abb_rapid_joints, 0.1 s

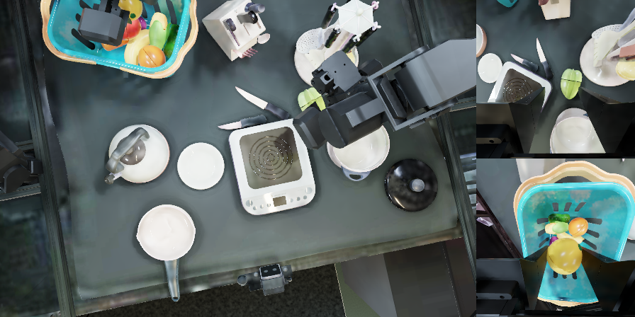R joints 44 112 108 -82 0 61, -217 -143 152, -4 6 -100, 89 -45 -6, 43. L joints 5 86 60 -51 18 77, 21 153 93, -24 -30 -92, -43 89 -17, 54. Camera 125 -28 702, -7 2 -100, 22 97 0
T_ROB_R: MoveAbsJ [43.7,112.1,107.7,-81.8,0.2,61.0], vmax, fine, tool0;
T_ROB_R: g_MoveTo 42.7;
T_ROB_L: MoveAbsJ [5.1,85.7,60.3,-50.9,17.9,77.4], vmax, fine, tool0;
T_ROB_L: g_MoveTo 54.1;

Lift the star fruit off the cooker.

T_ROB_R: g_MoveTo 0.0;
T_ROB_L: MoveAbsJ [5.6,85.4,55.6,-49.7,18.7,81.4], vmax, fine, tool0;
